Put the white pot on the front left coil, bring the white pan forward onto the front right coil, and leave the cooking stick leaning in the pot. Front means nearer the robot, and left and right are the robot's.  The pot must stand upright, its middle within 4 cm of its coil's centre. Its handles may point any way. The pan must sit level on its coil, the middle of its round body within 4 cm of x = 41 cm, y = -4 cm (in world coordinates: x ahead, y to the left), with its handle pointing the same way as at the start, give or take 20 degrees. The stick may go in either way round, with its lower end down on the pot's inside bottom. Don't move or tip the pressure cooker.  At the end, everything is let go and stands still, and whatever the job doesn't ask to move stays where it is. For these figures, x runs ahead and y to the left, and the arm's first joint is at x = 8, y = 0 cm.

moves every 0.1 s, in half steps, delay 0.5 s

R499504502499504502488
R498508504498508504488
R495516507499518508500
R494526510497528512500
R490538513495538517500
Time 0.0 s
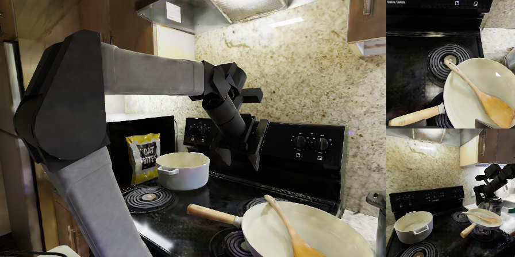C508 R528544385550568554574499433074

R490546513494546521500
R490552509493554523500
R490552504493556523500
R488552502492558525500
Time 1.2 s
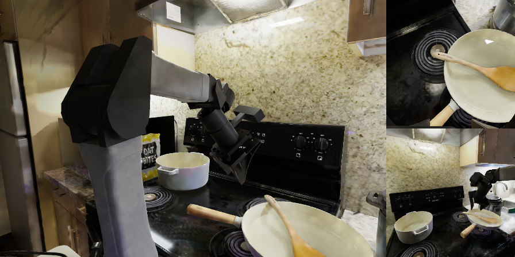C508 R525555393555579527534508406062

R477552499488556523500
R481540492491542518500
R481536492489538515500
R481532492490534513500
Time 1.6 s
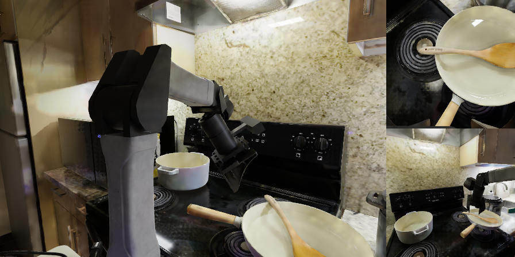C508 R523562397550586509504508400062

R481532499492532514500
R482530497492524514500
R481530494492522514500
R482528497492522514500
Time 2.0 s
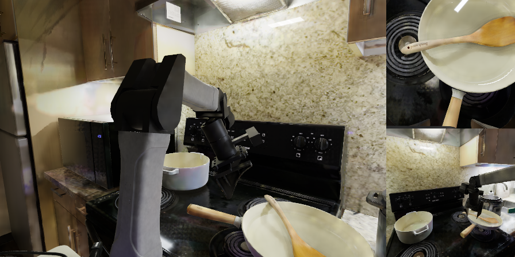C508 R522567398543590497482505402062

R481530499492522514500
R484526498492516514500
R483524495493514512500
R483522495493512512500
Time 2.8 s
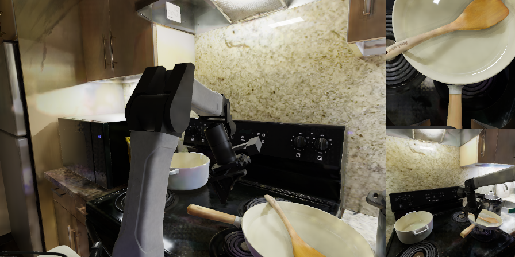C508 R521572400535593487461502408062

R490516494493500506500
R490516494493500506500
R490514494493500506500
R491510494496500505500
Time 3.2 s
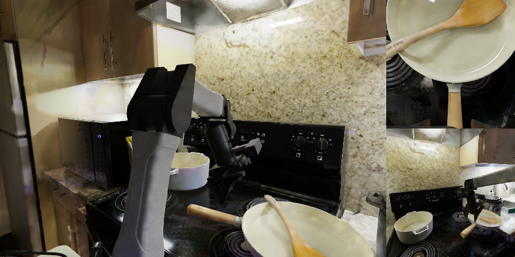C508 R520572401533593486458502409062

R494506498
hold
hold
hold
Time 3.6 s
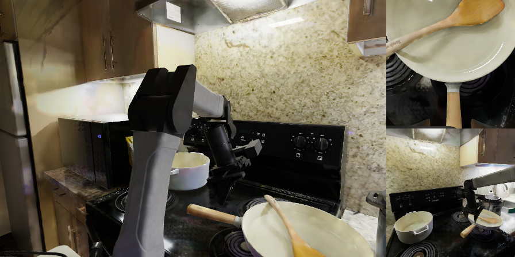C508 R520573400532593484457499410062

R501516498
R501532498
R506560496
R512580496
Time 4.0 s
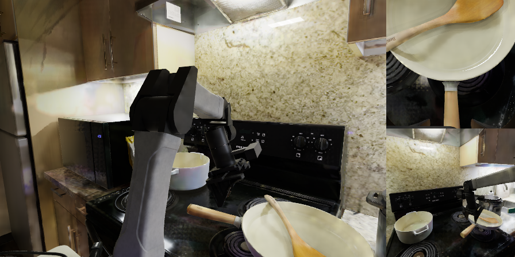C508 R519574400530594483457498410062

R516562504
R520552510505498498494
R525542512506498496494
R521540506506498496500
R514540502
R511528500503498499460
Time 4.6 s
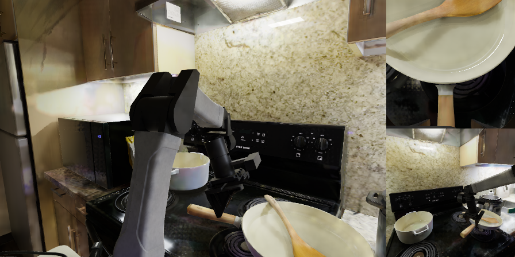C508 R518584397529594480457494410062

R512516503503498497460
R512508503503498497460
R511506500501498498474
R511506500501500498475
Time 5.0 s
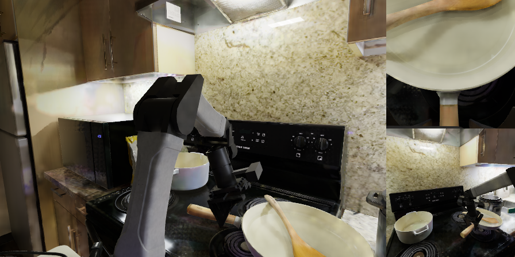C508 R519589398529594482457496410056

R511506500501500498475
R498498499
R484490498
R459488494
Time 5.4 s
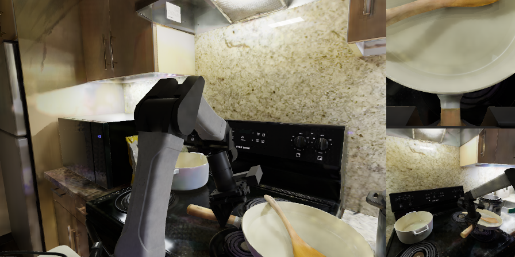C508 R519590399530594483458497409026

R433488490
R408488486
R393486487
R418488488500506504490
R424488484500506504490
R431490483500508504490
R428490479500508504490
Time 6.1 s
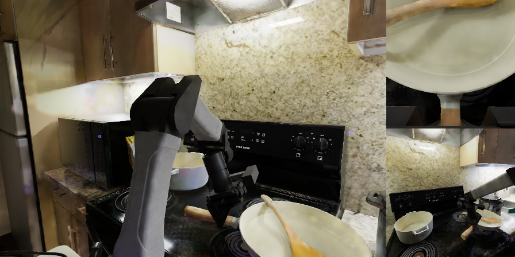C508 R514591398533593483460498408026

R440490484498508506490
R446492484498508506490
R453494483498506506490
R453494483498506506490
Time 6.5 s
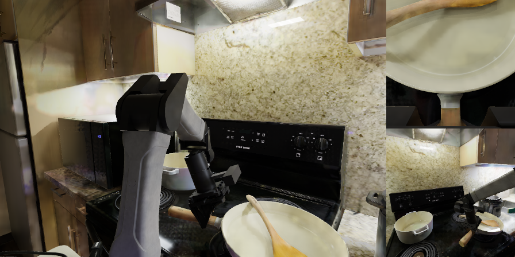C508 R504590398534593484461499408026

R453496483500506506490
R459496483499506508490
R462498482497506507490
R461500484497506507490
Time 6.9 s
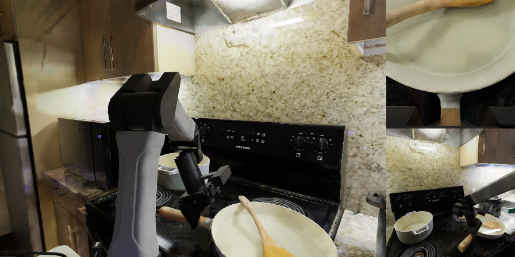C508 R498590398535593484460500408026

R459502485497506507490
R457504484499504508490
R461504484498504510490
R466502484498504510490
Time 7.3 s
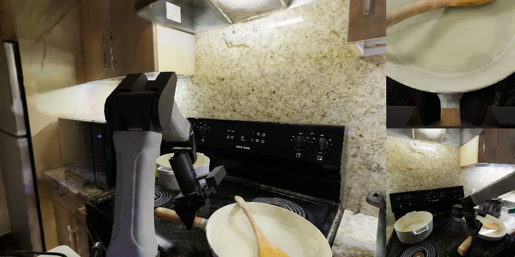C508 R496591397535592485460500408026

R469502485498504510490
R469502485498504510490
R469500485495504511526
R471500486495504511526
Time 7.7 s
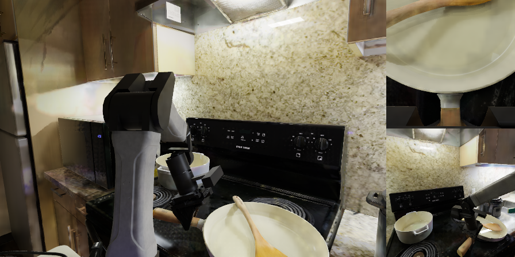C508 R494591397536592485460501409026

R473500487496504509524
R490496492498502504505
R506492500
R509492499
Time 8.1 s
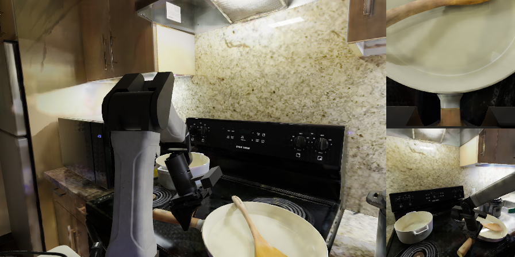C508 R493591397536592485459501409026

R509492499
R506492500
R506492500
R506494500
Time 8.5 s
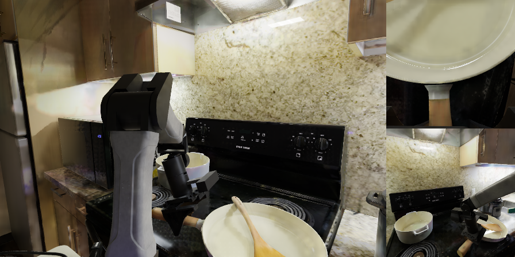C508 R488592395530594483457497410051

R506494502
R506498502
R506500502
R506500502
R506500502
R505500504
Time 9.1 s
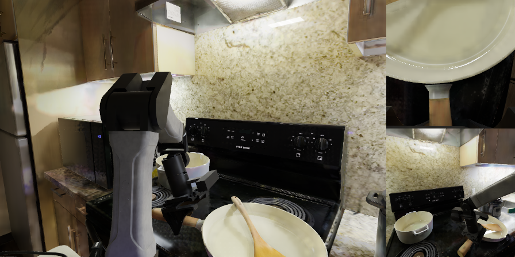C508 R488591395530594483457497410051

R503500503
R502500505
R500500504
R500500504
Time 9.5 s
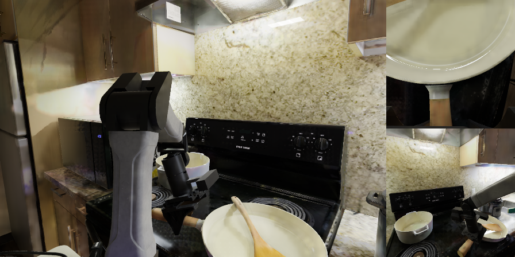C508 R489591395531594483458497409051

R500500504
R500500504
R500484504
R500466504
R499432508
R497404507
R488392525507496503522
R477394540510492506522
R468424552513488510512
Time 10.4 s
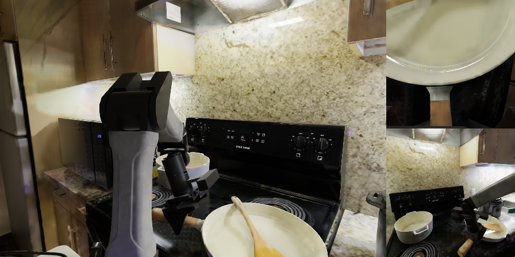C508 R489590395531594483458497409051

R461452560514484512500
R458482561512484513500
R458496567511484515500
R457498580514484514500
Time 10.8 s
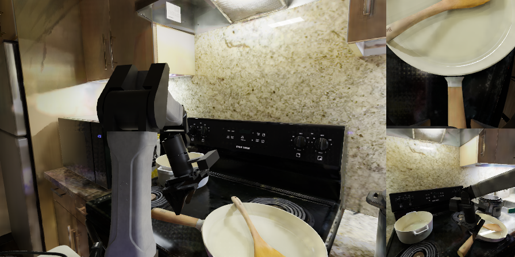C508 R490574402532594491458506409075

R458496587518484514500
R458496593520484515500
R458498597522482515500
R458502597521484513500
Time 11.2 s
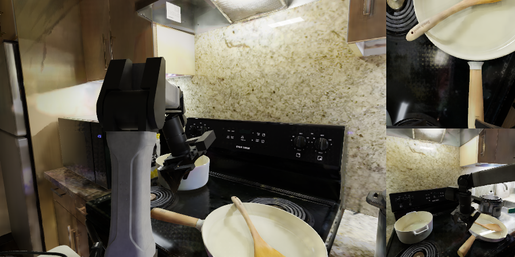C508 R487564412530595504464515408074

R456506598521484513500
R456508598521484513500
R456508597521484513500
R465512570515486511500
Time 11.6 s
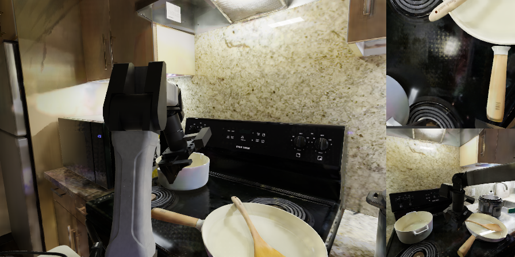C508 R483562423525596515468522408074

R467514560511488509500
R467516554510488508500
R468516556510490508500
R471520551508490507500
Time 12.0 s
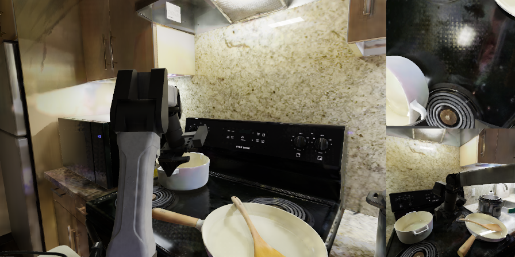C508 R479560439520594529474533409074

R472520543505492509500
R476520533503492508500
R475518529504492506500
R476520527502492505500
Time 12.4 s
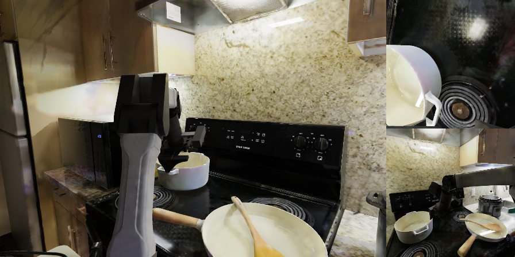C508 R477559447517592536476539411074

R475520529502492505500
R475522529502494505500
R476524527501494507500
R478522521500494506500
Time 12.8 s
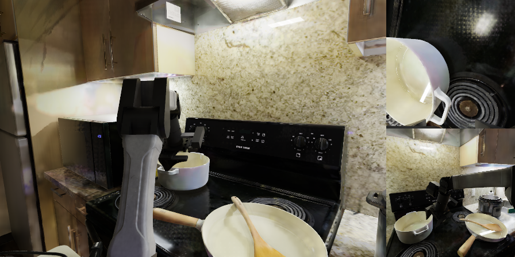C508 R475559451515591540477542412074

R480522518498494506500
R482520512498496504500
R482522508498496504500
R482524508496496505500
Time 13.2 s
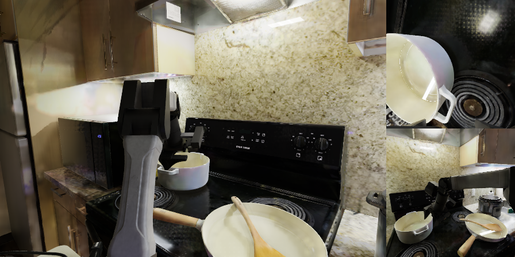C508 R475559454514590542478544413074

R483524506496496505500
R483524504496496505500
R488518502
R495506502
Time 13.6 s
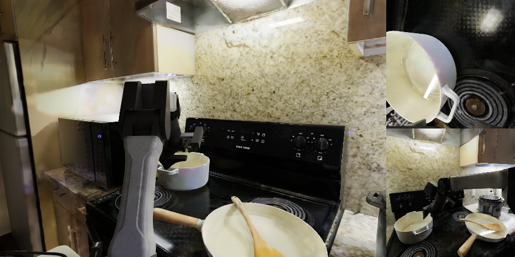C508 R474559455513589543478545413074

hold
hold
hold
R503502499
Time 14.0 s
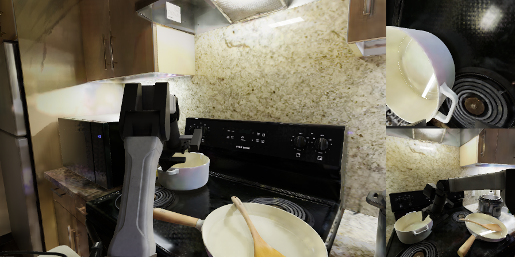C508 R472562456511590542479543412074

R503504499
R503504499
hold
R501504498
R501504498
R501504498
R501518507
R502530516
R503548525501498503500
R504558532
R503560536
R506556543
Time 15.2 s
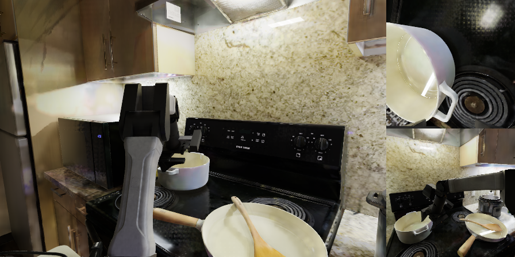C508 R472562456510590542479544412074

R508532533
R508522533506500500500
R510510534509500499500
R511508537509500499500
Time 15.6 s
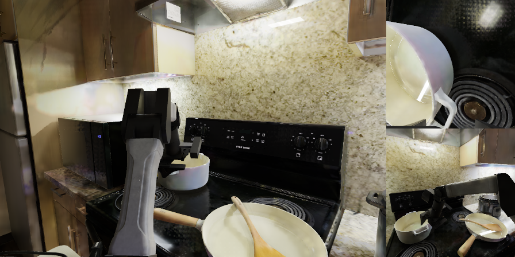C508 R471571459509591541479542412074

R511502532509500499500
R510500528509500499500
R511496526509500499500
R511496526509500499500
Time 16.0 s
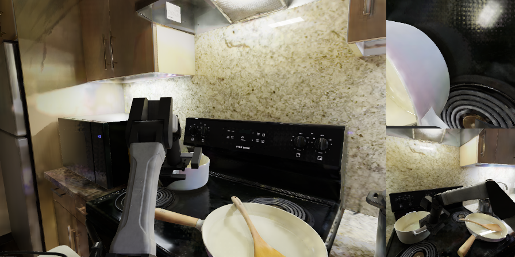C508 R472580462509591539480540411074

R510498523
R508498523
R508496523
R507492525506500500500
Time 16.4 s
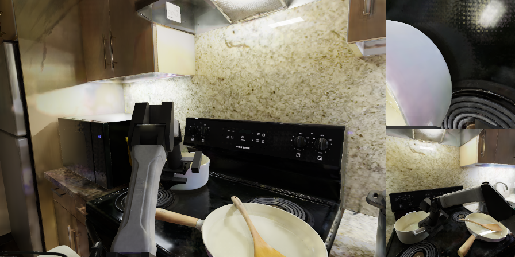C508 R472584465509591541480541411074

R508488523
R508488518
R507486514504500500460
R508486512504500500460
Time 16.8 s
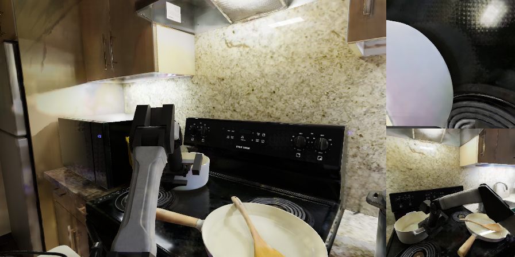C508 R472587467509591541480541411074

R508486512504500500462
R505486504502500501483
R503488503500500500487
R503488503500500500488
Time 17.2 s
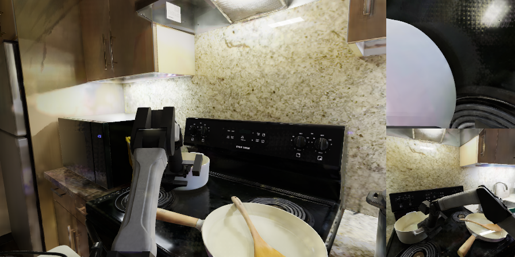C508 R472587468509591541480542412060

R503488503502500501488
R503488503
R503490503
R503490503
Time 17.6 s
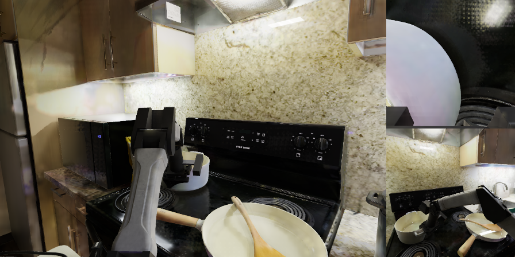C508 R473587469509590542479543412035

R503490503
R501490503
R501490503
R501490503
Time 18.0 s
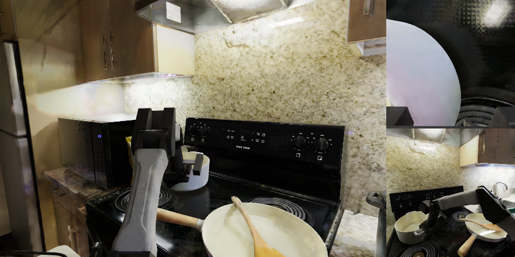C508 R473587469509590542479543412035

R501490503
R501490503
R501490503
R501492503
R501492503
R501492503
R501492503
R501492503
R501478507508500497490
R501464513512500496490
R499436523524498495490
R498406536535498493490
R484378528542494493490
R471350523546488493490
R472356527545490495490
R476360542545492497490
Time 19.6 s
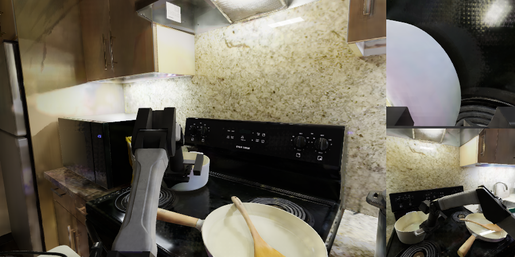C508 R474587469509590542479543412035

R479366556546494497490
R480368561546494497490
R480370561546494499490
R480370561546494499490
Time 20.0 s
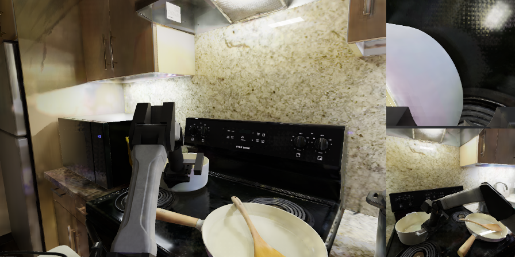C508 R474585464511590543482544412034

R480372561546494499490
R465366538546490499490
R456358519546484499490
R469362524546488499490
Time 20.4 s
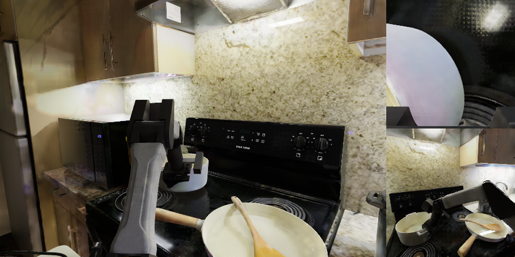C508 R474584464511590543483544412034

R480364537548490500490
R483370541554492500490
R481378531556492499490
R487384527555494499490
